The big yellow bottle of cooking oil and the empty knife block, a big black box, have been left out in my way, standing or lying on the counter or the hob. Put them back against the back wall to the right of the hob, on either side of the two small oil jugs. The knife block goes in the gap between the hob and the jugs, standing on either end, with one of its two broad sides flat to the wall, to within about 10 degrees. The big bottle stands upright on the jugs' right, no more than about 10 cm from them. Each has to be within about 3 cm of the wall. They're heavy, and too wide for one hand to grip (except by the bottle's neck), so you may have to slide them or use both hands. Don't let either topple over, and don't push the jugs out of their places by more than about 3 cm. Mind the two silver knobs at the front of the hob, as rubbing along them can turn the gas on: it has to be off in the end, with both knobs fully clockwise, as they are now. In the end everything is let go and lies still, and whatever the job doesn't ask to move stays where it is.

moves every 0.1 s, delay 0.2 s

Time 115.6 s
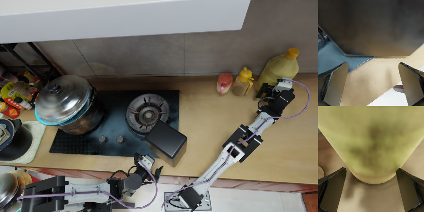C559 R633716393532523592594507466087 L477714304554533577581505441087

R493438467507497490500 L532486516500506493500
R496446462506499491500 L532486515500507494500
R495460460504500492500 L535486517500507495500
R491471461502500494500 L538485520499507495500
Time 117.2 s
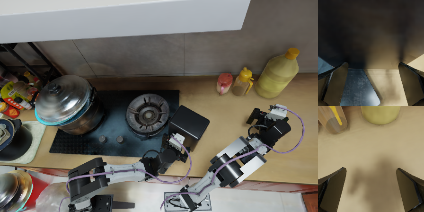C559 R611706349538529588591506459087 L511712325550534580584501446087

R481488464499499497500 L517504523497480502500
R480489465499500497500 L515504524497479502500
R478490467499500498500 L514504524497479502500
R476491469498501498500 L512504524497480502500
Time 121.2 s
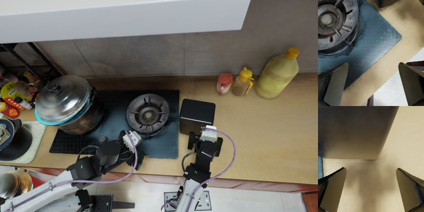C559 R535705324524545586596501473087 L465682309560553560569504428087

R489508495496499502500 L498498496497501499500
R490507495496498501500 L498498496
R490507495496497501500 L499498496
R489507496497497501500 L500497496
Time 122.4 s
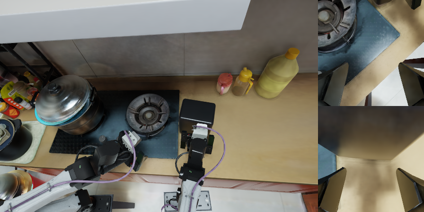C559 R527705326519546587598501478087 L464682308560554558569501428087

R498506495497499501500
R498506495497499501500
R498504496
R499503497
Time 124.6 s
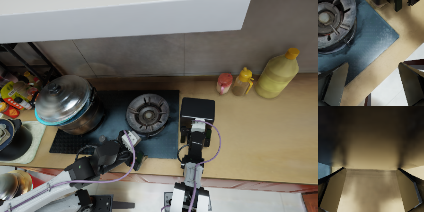C559 R527719339513547587599503484087 L464682308561553559569501428087

R513471563521494496500
R514469564521495495500
R515467564520497495500
R515469563518498495500
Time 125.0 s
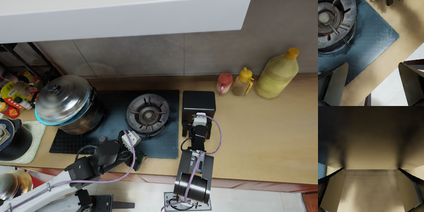C559 R529722350508543590599506488087 L464682308561553559569501428087

R516470561516499495500
R516473559514499496500
R515475555512500496500
R513478551510500497500
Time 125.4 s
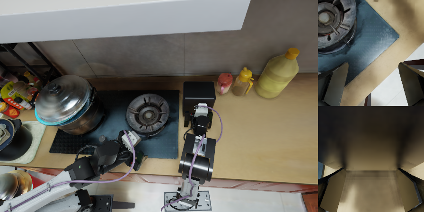C559 R533720367506536593599505491087 L464682308561553559569501428087

R511481546508501497500
R509486543507501497500
R509490540505501498500
R507493539504501498500
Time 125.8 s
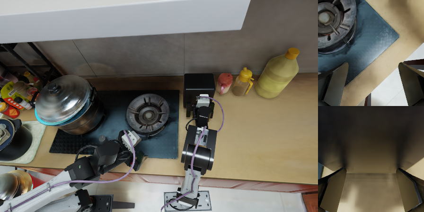C559 R536717378506531595600504492087 L464682308561553559569501428087

R505494537503501498500
R504495536502502498500
R502497533
R502497531
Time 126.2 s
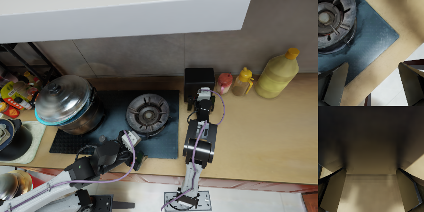C559 R538715389506528596600504493087 L464682308561553559569501428087

R502499523
R502499521
R502499519
R502500519
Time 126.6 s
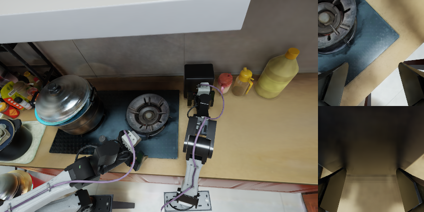C559 R539715394506528596600503493087 L464682308561553559569501428087

R502500519
R502499519
R502499518
R502499517
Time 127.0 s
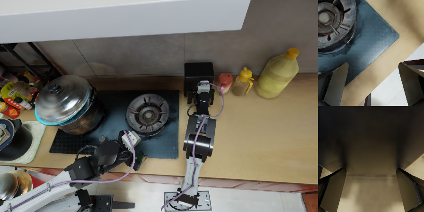C559 R539715397506529596600503493087 L464682308561553559569501428087

R501499516
R501500514
R501500512
R501500511
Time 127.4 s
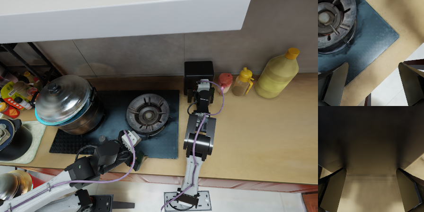C559 R539715399506529596600503493087 L464682308561553559569501428087

R501500511
R501500511
R501499509
R501499505
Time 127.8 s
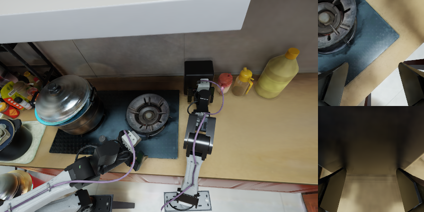C559 R539715401507528596600503492087 L464682308561554559569501428087

R501497504
R501496504
R501495504
R501495504
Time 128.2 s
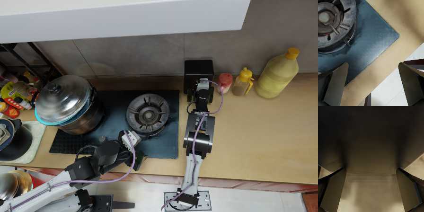C559 R539716401508529595600502491087 L464682308561554559569501428087

R501492492
R500489481
R500483468501500500500
R500473458500500500500
R502460466503500499500
R502449464501500499500
R502454456496500500500
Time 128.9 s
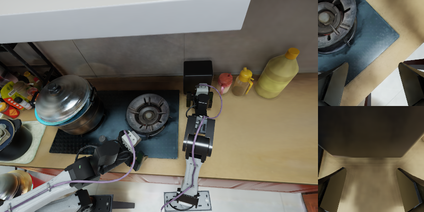C559 R537715392508532595600503491087 L464682308561554559569501428087

R503460446490500500500
R504462444488499500500
R502472448487499501500
R499485450485498502500
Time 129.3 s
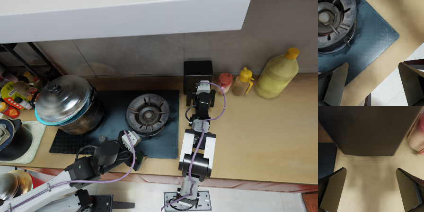C559 R537699384509531595600502490087 L464682308561554559569501428087

R498501461487498502500
R498508472490498502500
R500508481493498502500
R500504485496498501500
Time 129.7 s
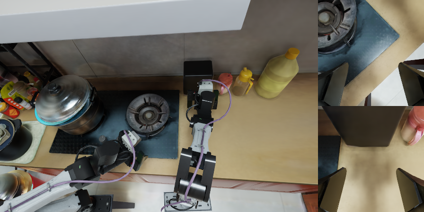C559 R537692374509540591599501490087 L464682308561554559569501428087

R501500487
R501498488
R501497490
R499498493
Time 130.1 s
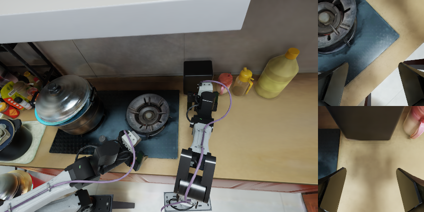C559 R537693372508543590600502490087 L464682308561554559569501428087

R498501496
R499503497
R500503498
hold
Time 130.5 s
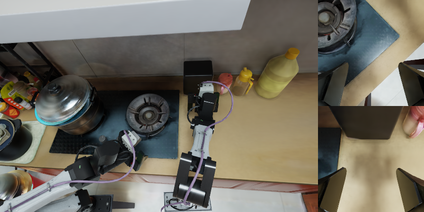C559 R536693370507543590600502492087 L464682308561554559569501428087

hold
hold
hold
hold
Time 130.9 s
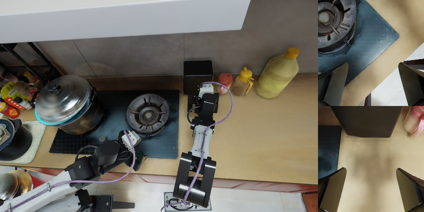C559 R536693370507544590600502492087 L464682308561554559569501428087

hold
hold
hold
hold
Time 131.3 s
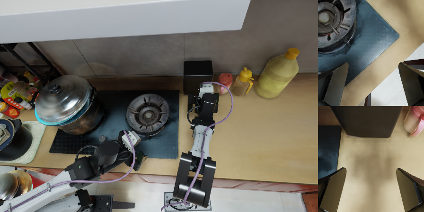C559 R537693370507543590600502492087 L464682308561554559569501428087

hold
hold
hold
hold
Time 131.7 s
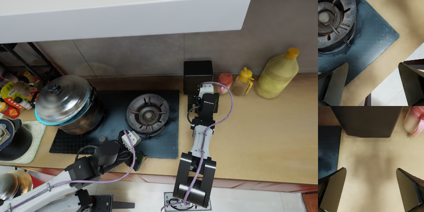C559 R537693370507543590600502492087 L464682308561554559569501428087

hold
hold
hold
hold
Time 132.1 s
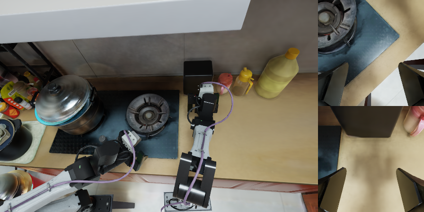C559 R537693370507543590600502492087 L464682308561554559569501428087

done
